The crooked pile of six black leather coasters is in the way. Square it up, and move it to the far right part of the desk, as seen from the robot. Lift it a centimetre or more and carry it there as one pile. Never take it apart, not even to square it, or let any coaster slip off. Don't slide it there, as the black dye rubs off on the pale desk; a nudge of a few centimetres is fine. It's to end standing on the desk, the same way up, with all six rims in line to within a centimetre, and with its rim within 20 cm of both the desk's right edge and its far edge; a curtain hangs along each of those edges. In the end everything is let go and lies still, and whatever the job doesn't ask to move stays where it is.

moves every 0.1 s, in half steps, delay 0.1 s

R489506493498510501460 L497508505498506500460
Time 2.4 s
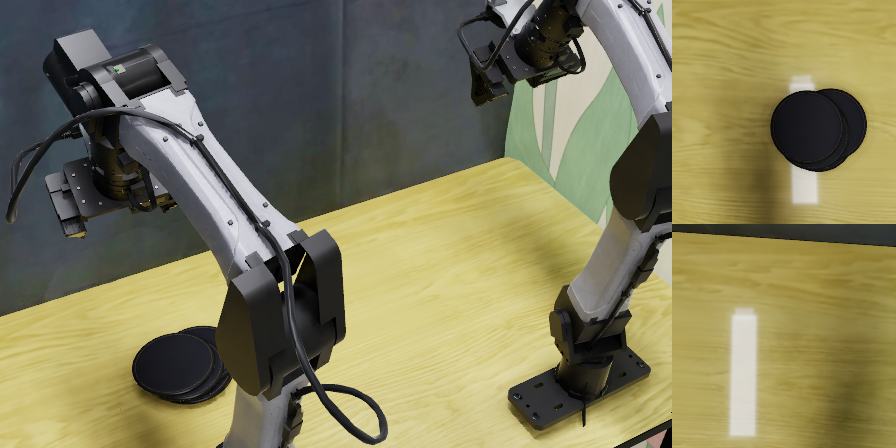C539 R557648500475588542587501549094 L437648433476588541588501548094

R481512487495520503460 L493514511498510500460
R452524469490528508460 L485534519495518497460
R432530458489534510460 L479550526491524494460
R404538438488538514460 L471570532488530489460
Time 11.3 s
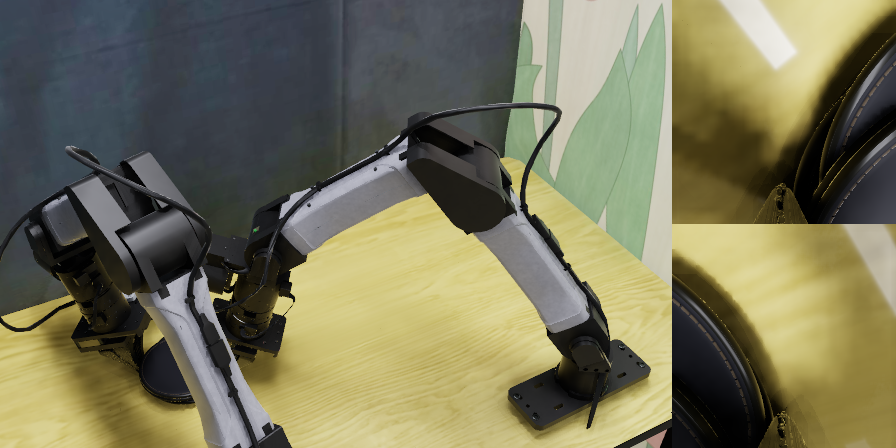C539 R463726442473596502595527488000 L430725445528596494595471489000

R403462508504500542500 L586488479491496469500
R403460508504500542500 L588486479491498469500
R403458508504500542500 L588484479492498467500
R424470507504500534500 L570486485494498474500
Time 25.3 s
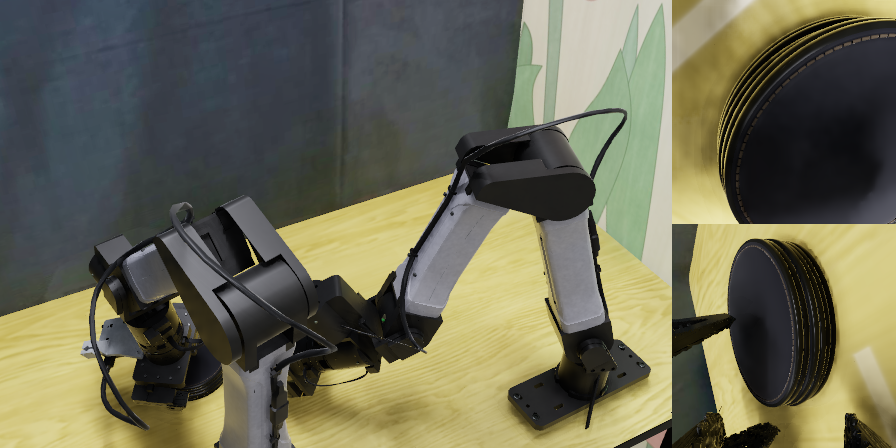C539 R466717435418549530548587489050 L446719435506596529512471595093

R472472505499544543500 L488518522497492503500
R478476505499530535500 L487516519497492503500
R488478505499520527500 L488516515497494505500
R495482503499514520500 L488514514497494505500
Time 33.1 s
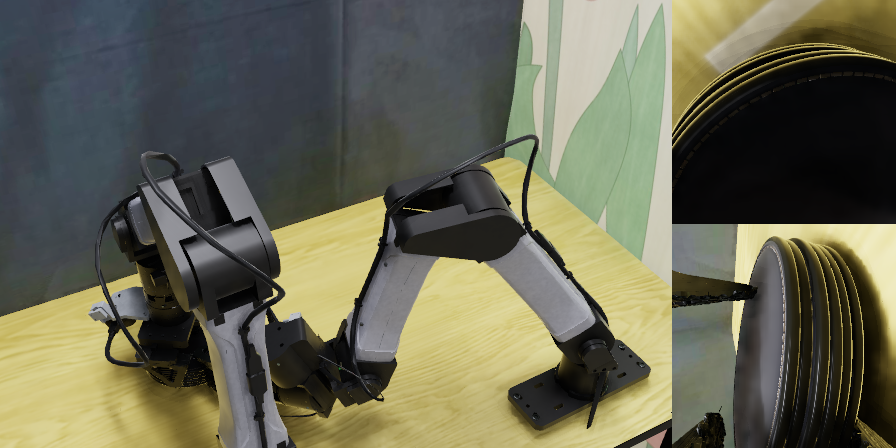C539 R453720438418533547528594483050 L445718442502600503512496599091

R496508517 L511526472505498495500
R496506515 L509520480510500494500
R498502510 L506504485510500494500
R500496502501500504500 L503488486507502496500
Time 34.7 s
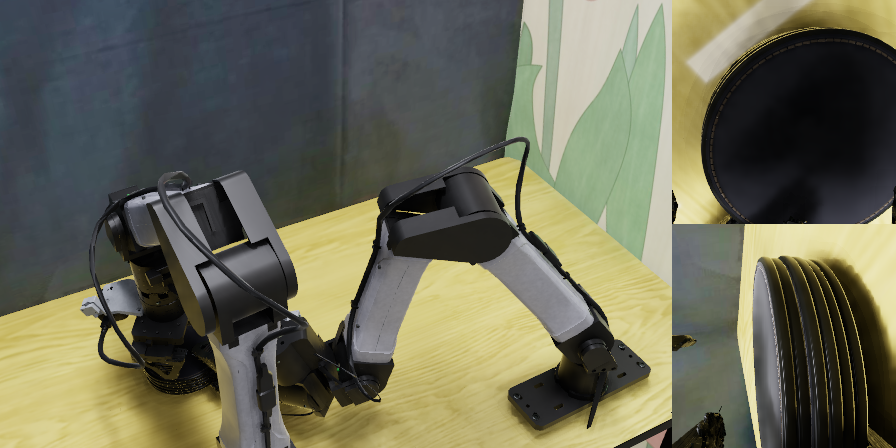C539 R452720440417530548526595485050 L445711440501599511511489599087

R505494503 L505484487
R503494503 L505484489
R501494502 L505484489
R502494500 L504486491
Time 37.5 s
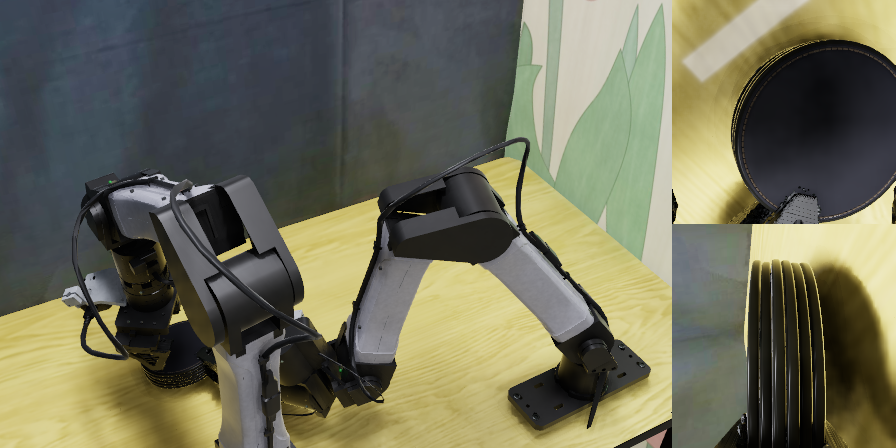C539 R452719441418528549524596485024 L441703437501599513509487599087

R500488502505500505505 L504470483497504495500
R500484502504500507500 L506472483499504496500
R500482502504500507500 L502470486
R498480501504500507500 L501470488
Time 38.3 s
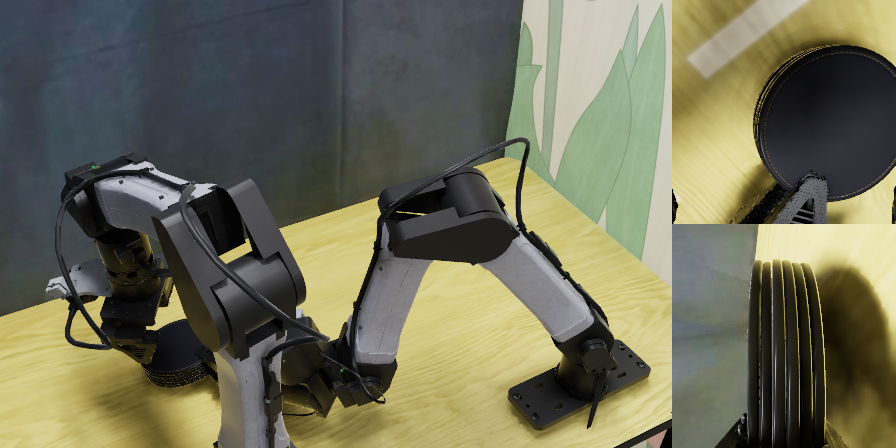C539 R452718441417527549523596487024 L439697435503599512510488599087

R498472501505502512500 L508482494
R498482501504500509500 L510486494
R498486501502500507500 L510486494
R500488502502500507500 L507486496
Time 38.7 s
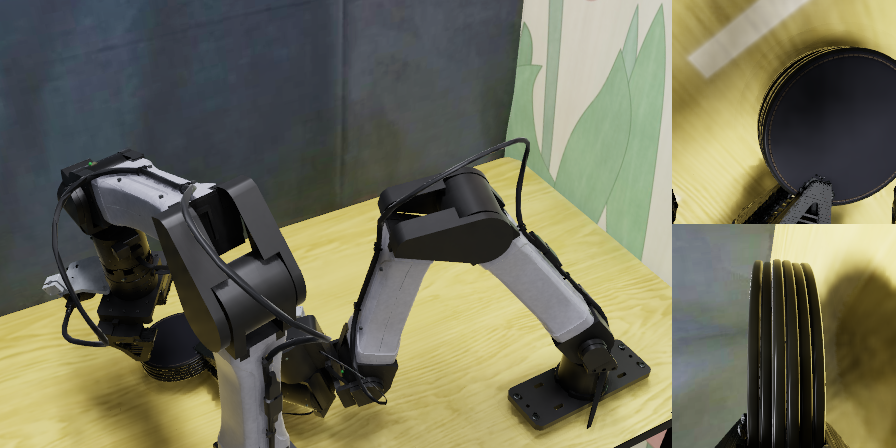C539 R452716441416523550520597488024 L439696434503599512510488599087

R500488502 L507486496
R500490500 L505488497
R500494500 L504494499
hold
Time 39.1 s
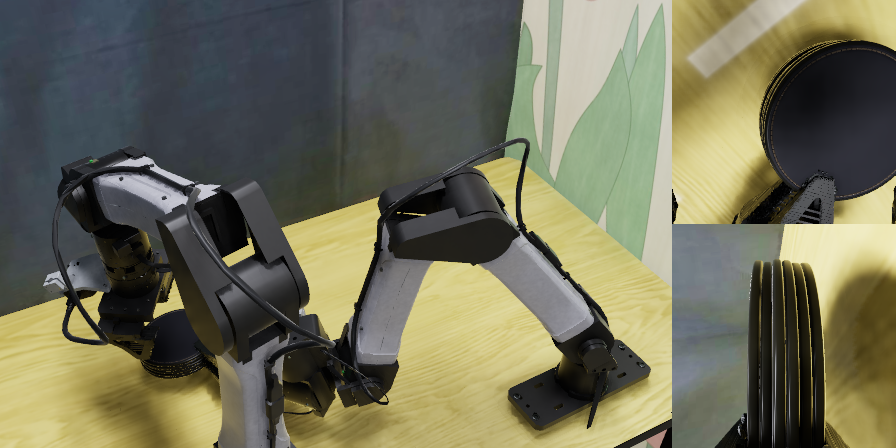C539 R452714441416521550518598489024 L439694434503599512511487599087

hold
hold
R500504500
R500504500
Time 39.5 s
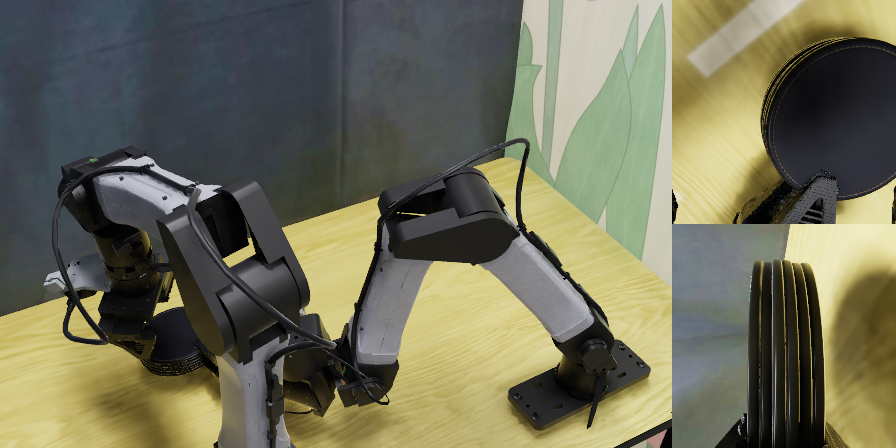C539 R452713441416520550517598489024 L440694434503599512511487599087

R500504500
R500504500
R500504500
R500504500
R500504500
R500504500
R500504500
R500504500
R500504500
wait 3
R507500506499500496500
R515498514498500493500
R535492534496502493500
R549478552495504497500
R566460575494506500500
R576454592491508504500
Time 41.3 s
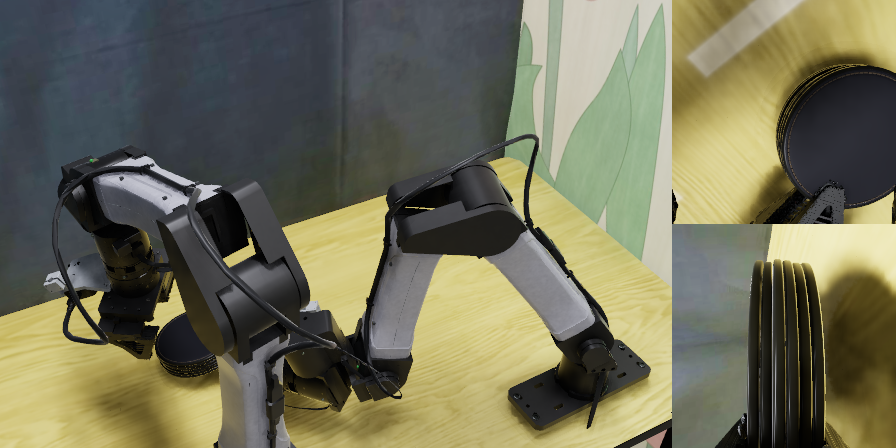C539 R459716445418525551523597490024 L440694434503599512511487599087

R590458601492508506500
R595460603492506508500
R598464601495504511500
R597460597498502514500
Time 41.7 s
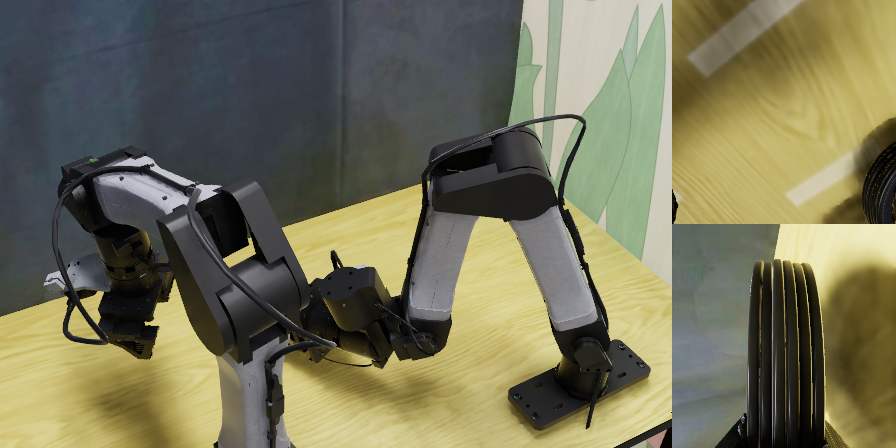C539 R477714463424530558525595484024 L440694434503599512511487599087

R596460591500500515500
R596460586502498515500
R595460582504496516500
R593462582504496516500
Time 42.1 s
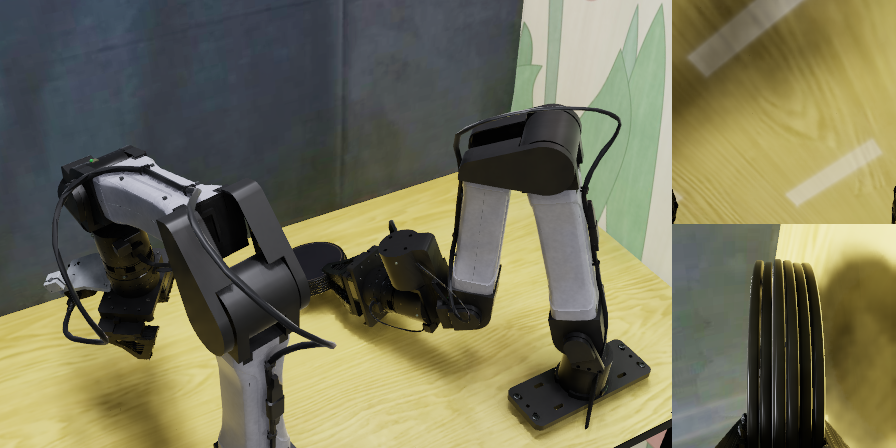C539 R497714481430532563525595479024 L440694434503599512511487599087

R594464578505494514500
R593462573507492514500
R595464572507492512500
R594466567508490510500
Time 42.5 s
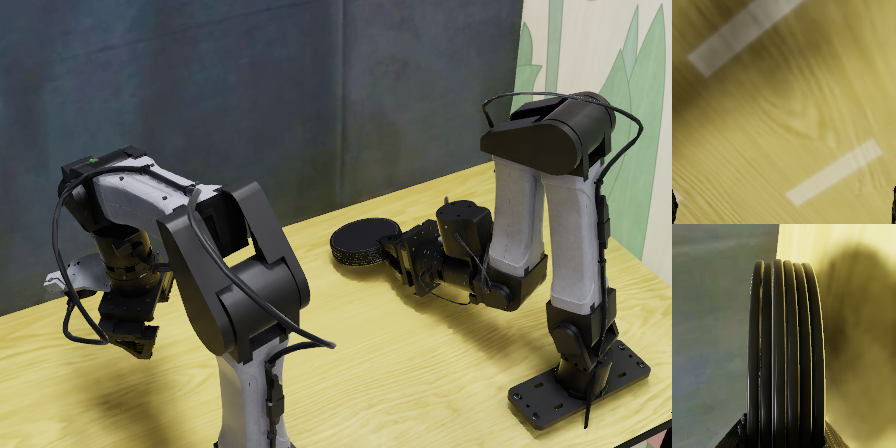C539 R519715497436534569522594474024 L440694434503599512511487599087

R596468568510490511500
R599472565508490508500
R596480562507492506500
R587484562505492505500
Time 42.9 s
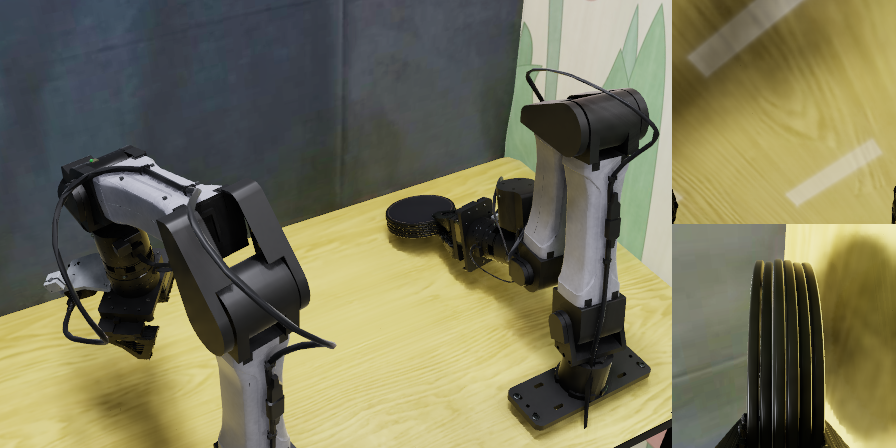C539 R541714511443532576516595472024 L440694434503599512511487599087

R572484556503492503500
R564492547498492501500
R547498535496492499500
R534496527496492499500
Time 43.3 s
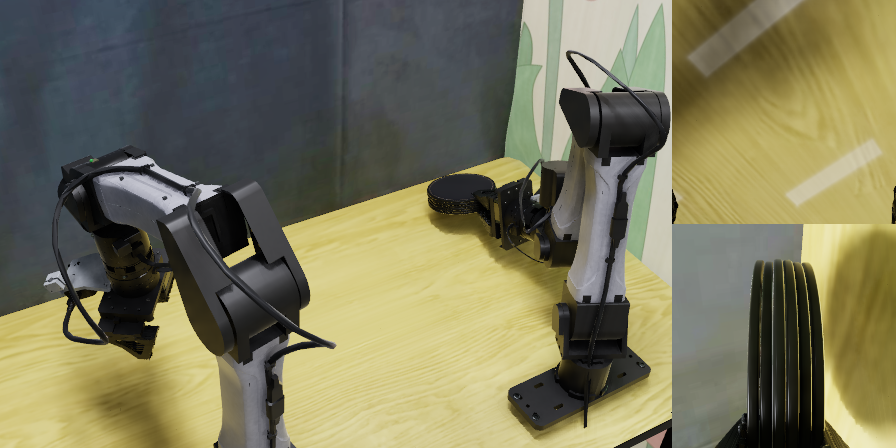C539 R557712522448530580514595473024 L440694434503599512511487599087

R518500517498492500500
R509502515500492500500
R499506510500490500500
R498510510500490500500
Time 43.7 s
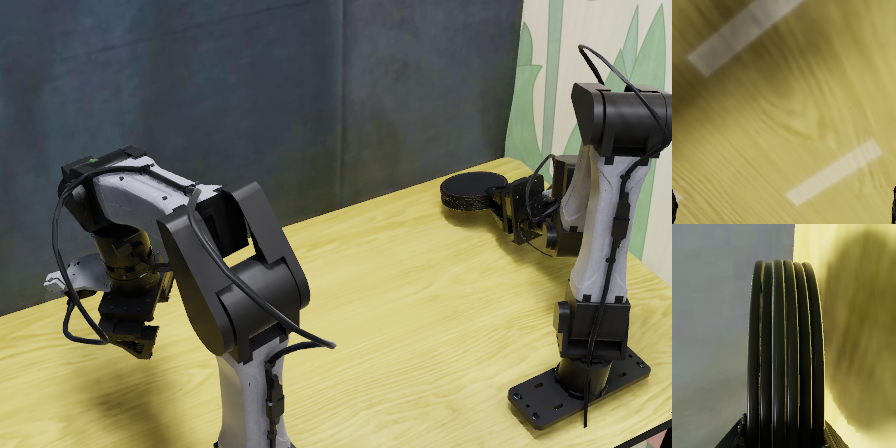C539 R562713525450533580515594471024 L440694434503599512511487599087

R496514507500492500500
R497514505501492502500
R497510505503492503500
R496504507503492503500
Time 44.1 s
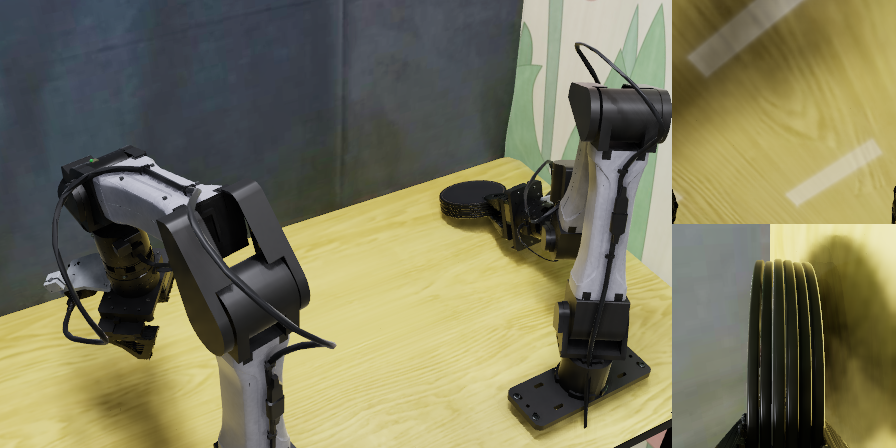C539 R562717525449535579516594469024 L440694434503599512511487599087

R497504505501492502500
R497502503501494504500
R497502503501494504500
R498502501499494504500
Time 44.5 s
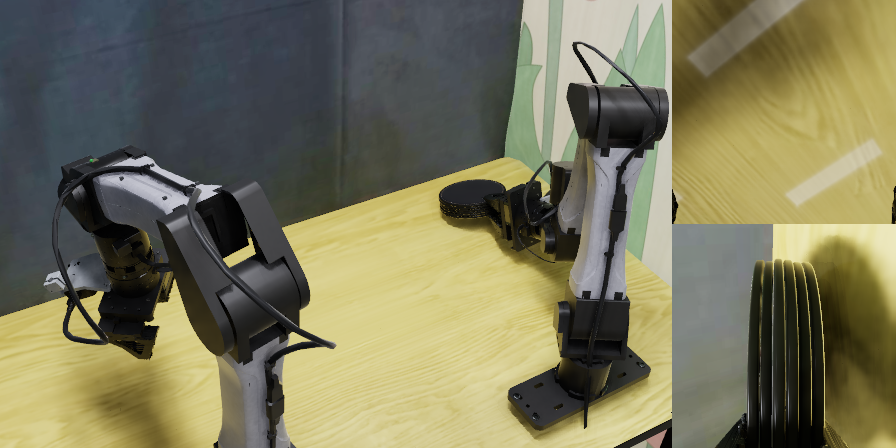C539 R561717526449534579517594470024 L440694434503599512511487599087

R498502501499494504500
R498502501499494504500
R498502501499494504500
hold
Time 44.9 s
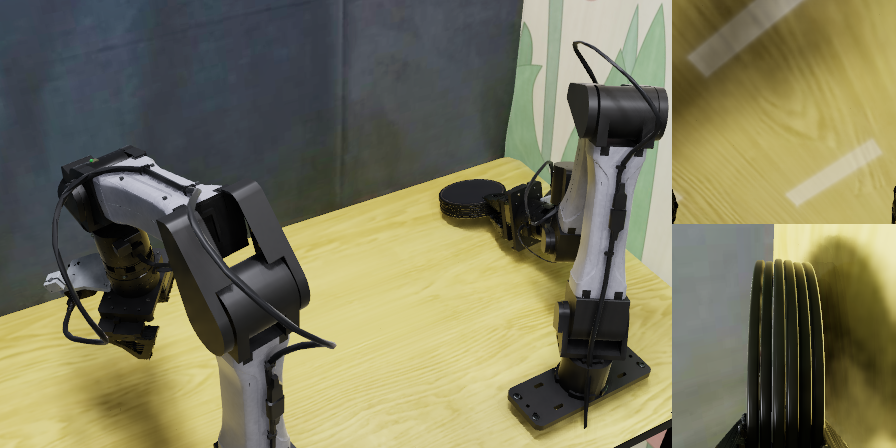C539 R562717526448533579516594471024 L440694434503599512511487599087

R496500499
R497500497
hold
R496506501500500500529
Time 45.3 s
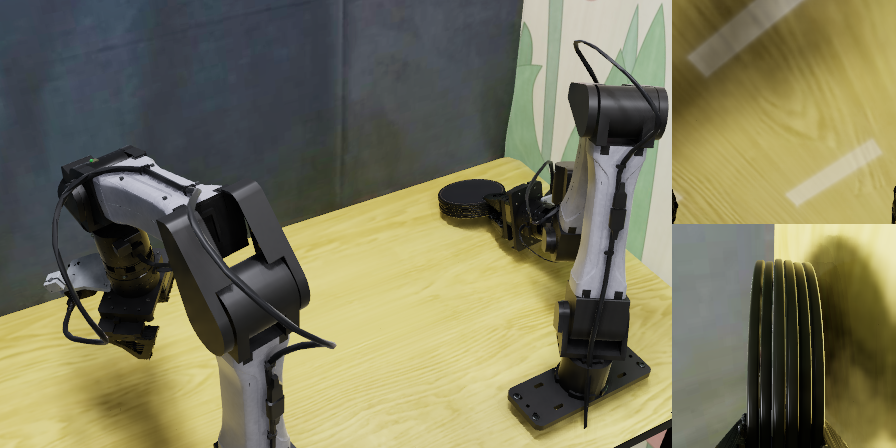C539 R561717526447533578516594471024 L440694434503599512511487599087

R495512503500500500529
R500516500500500500516
R505510497
R512500486
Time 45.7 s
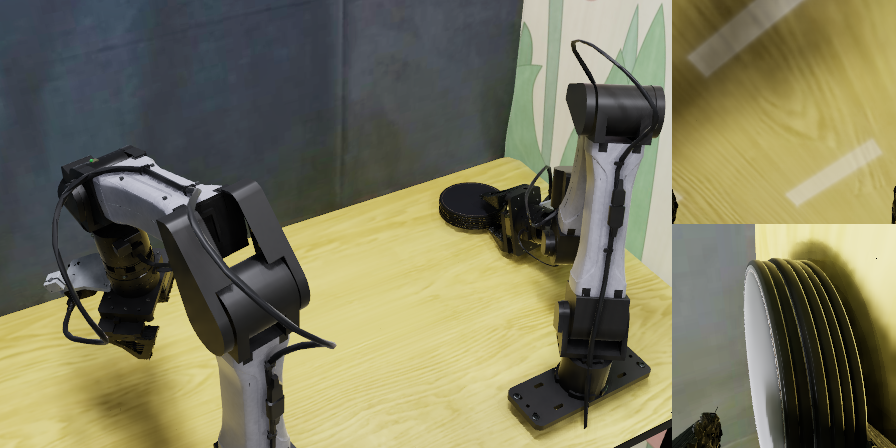C539 R561720525446535576515594468052 L440694434503599512511487599087

R521498474
R526500461501502496500
R527502451
R522488454494500492500
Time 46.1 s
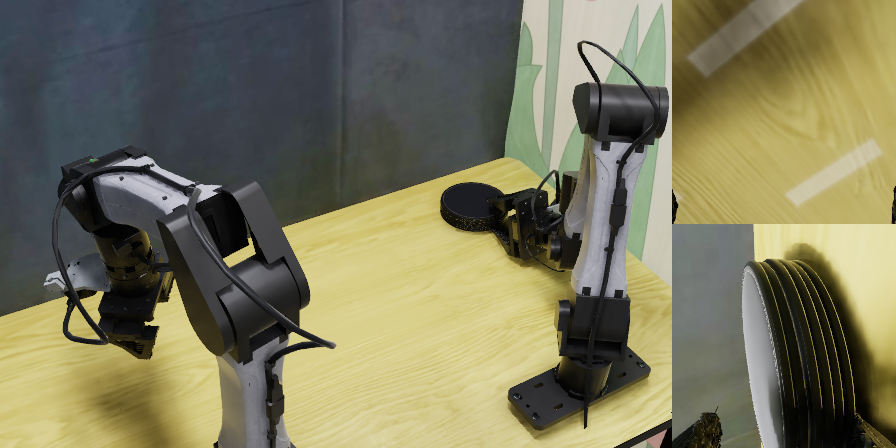C539 R564720523446533577515594470052 L440694434503599512511487599087

R520476455488500489500
R513436464479500484500
R507416463466500481500
R505454464462502486500
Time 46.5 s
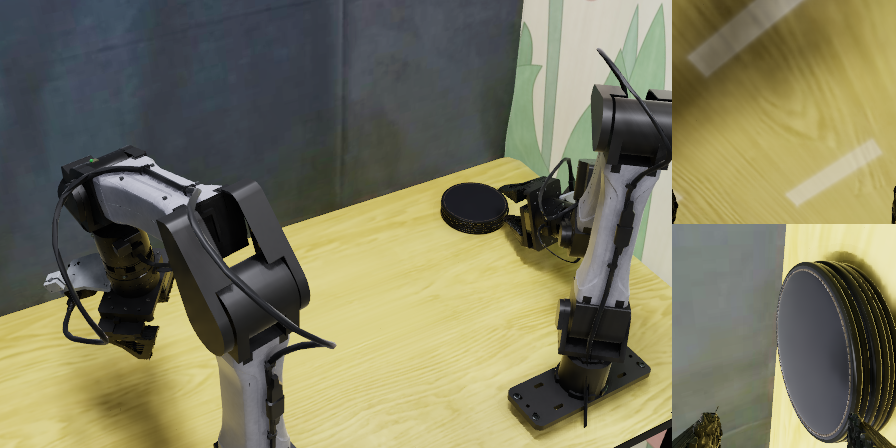C539 R567708520447534578520594473052 L440694434503599512511487599087

R505512464459504492500
R505566458455506497500
R505570464461506498500
R508546477476506496500
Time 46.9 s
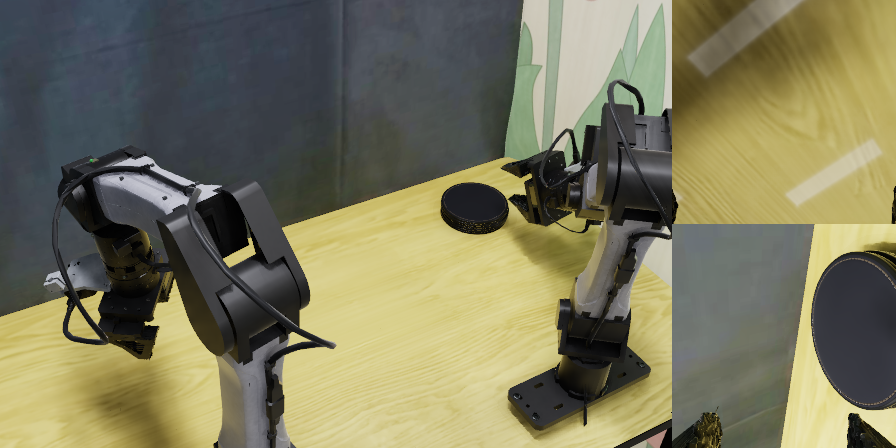C539 R567701518447542574524591466052 L440694434503599512511487599087

R508532485485506494500
R508524492489508495500
R508518494493506496500
R507512496495504497500
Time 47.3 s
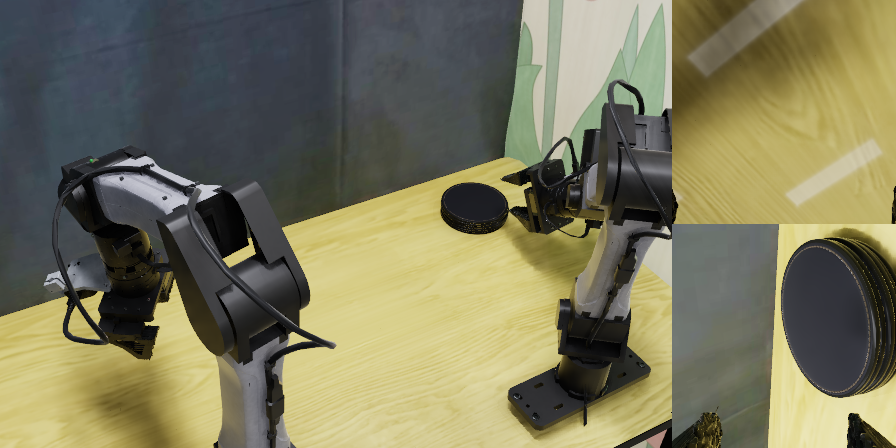C539 R568705516448547572524588459052 L440694434503599512511487599087

R503508497
R500504498
hold
hold
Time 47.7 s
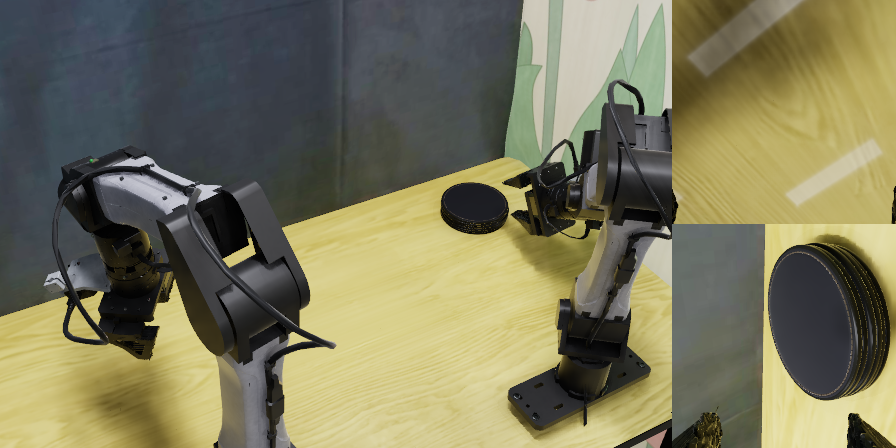C539 R568706516450549571525587457052 L440694434504599512511488599087

hold
hold
hold
hold
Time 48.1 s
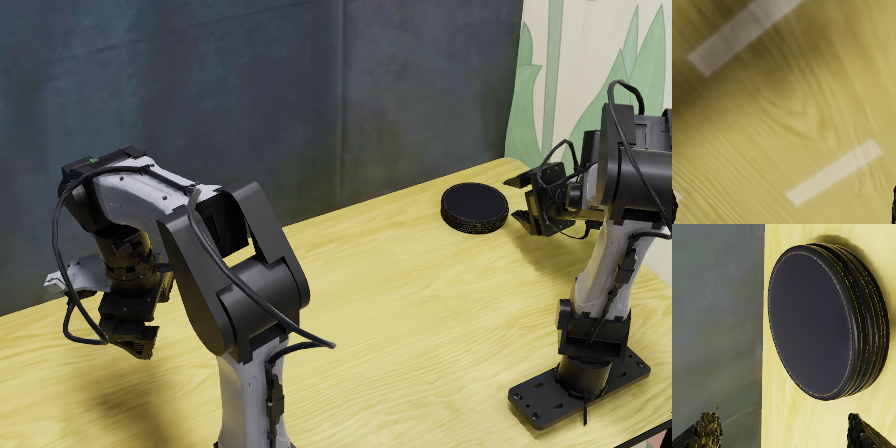C539 R568706516450549571525587457052 L440694434504599512511488599087

hold
hold
hold
hold
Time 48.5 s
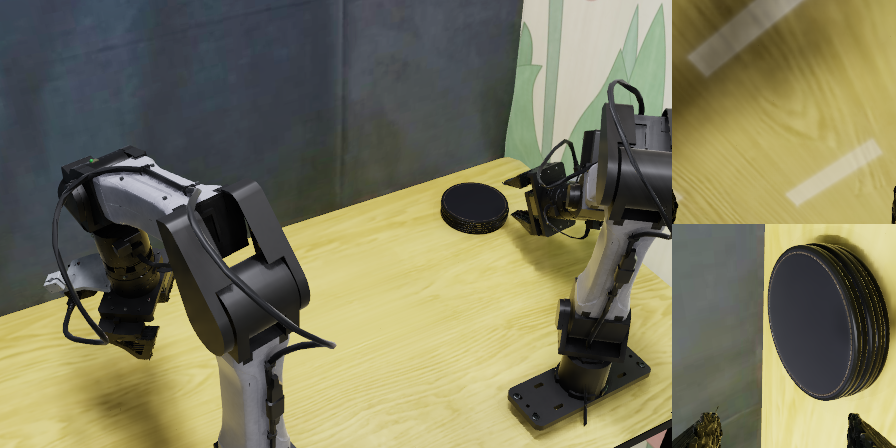C539 R568706516450549571525587457052 L440694434504599512511488599087

hold
hold
hold
hold
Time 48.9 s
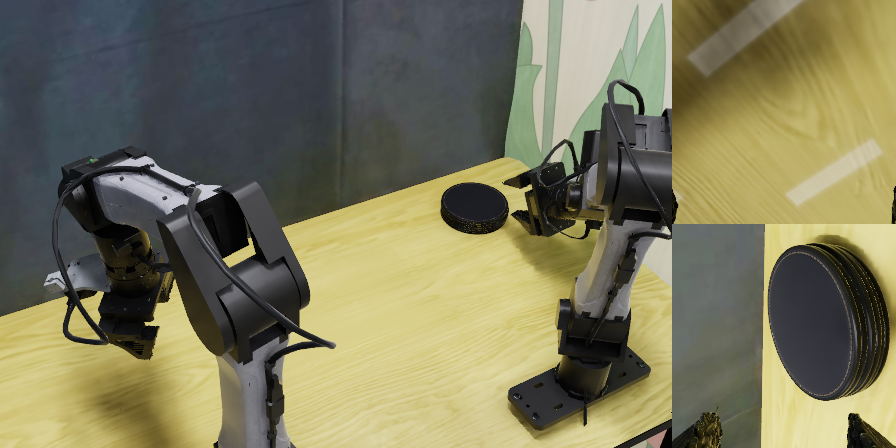C539 R568706516450549571525587457052 L440694434504599512511488599087

done
